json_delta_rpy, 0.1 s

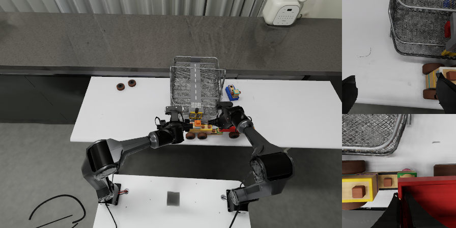R 325 -225 106, 26 2 -96, 6 -100 0, 4. L 295 6 164, 62 2 -78, 6 -100 2, 84. Camera -130 -2 938, 52 3 -85, 5 -100 -1

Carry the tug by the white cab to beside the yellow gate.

{"right": {"position": {"x": 0.0, "y": 0.0, "z": -2.2}, "grip": 0.00}, "left": {"position": {"x": 0.1, "y": -0.1, "z": 0.3}}}
